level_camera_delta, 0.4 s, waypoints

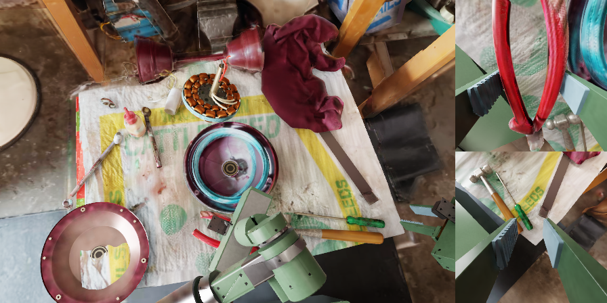R 387 614 92, -34 90 27, 62 0 78, 33. L 31 690 63, -13 99 6, 42 0 91, 65. Camera 743, 4 94 34, 100 -4 0

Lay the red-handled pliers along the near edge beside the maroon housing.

R502501501500500500501 L512509495500495500458
